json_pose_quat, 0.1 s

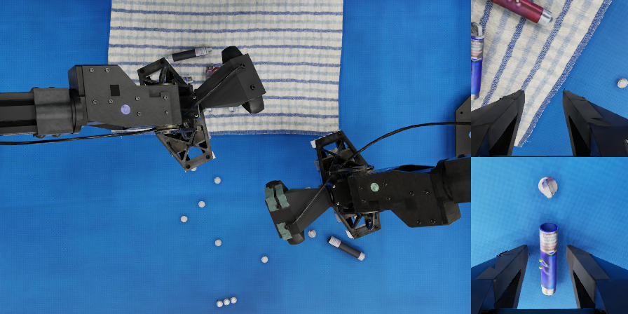R -64 -182 13, 1 -2 -100, 93 35 0, 29. L 35 61 51, 0 2 -100, -91 -42 -1, 28. Camera -20 -14 860, 0 -1 -100, -2 -100 1
{"right": {"position": [-0.064, -0.182, 0.013], "rotation": [0.009, 0.568, 0.823, -0.004], "gripper": 0.029}, "left": {"position": [0.035, 0.061, 0.051], "rotation": [0.008, -0.843, 0.538, 0.004], "gripper": 0.028}}

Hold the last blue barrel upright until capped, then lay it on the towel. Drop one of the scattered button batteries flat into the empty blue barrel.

{"left": {"position": [-0.001, 0.052, 0.049], "rotation": [0.007, -0.871, 0.491, 0.004]}}
